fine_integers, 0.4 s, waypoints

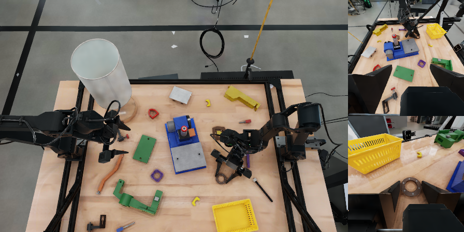R -99 -173 12, -72 47 -51, 55 84 1, 45. L -3 199 213, -1 -76 -65, -100 2 -2, 80. Camera -271 15 1049, 40 1 -92, 1 -100 -1
-9934,-17258,1229,-6018,-20385,-3499,4493,-251,19925,21274,16811,-17385,7944,7980

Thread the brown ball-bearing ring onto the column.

-9979,-17225,2250,-6080,-20356,-3498,0,-255,19915,21288,16848,-17417,8004,7980
